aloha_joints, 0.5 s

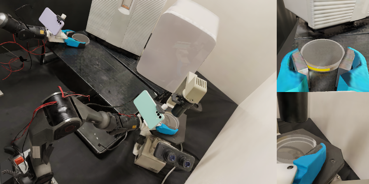R joints -13 91 -43 13 -35 123, 500 -458 198, 89 -42 -18, -43 -90 -2, 100. L joints -8 87 -42 0 -25 131, 517 199 185, 96 -14 -26, -14 -99 0, 89. Camera -175 -517 859, 69 27 -67, 61 -72 34
[-0.146, 1.515, -0.728, 0.006, -0.434, 2.285, 0.65, -0.235, 1.594, -0.750, 0.234, -0.612, 2.143, 0.72]

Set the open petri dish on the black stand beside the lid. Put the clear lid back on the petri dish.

[-0.126, 1.346, -0.627, -0.008, -0.447, 2.300, 0.60, -0.116, 1.434, -0.700, 0.358, -0.495, 2.024, 0.68]
